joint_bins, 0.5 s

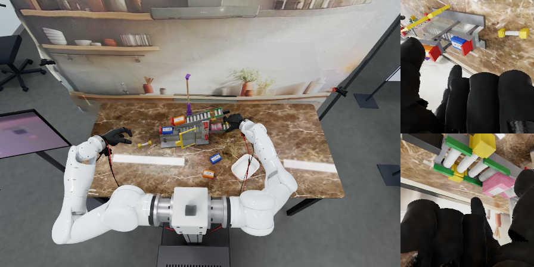R joints -52 -53 48 -67 -45 -23 11, 593 -188 132, -4 62 -78, -99 -13 -5, 52, tips -8 -107 213, 5 -178 200, -24 -127 100, -12 -128 91, 9 -120 81. L joints 115 -35 -122 -106 -7 2 -45, 397 356 268, 2 -89 -46, 88 24 -41, 46, tips -35 115 206, -21 168 200, -28 125 101, -16 123 93, 2 118 87. Camera -164 -33 1264, 53 1 -85, 3 -100 0

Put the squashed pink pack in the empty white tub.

142 117 123 149 123 124 135 145 128 128 128 128 128 128 128 128 128 128 128 128 128 128 128 128 128 128 128 128 128 128 125 128 128 128 128 128 128 128 128 128 128 128 128 128 128 128
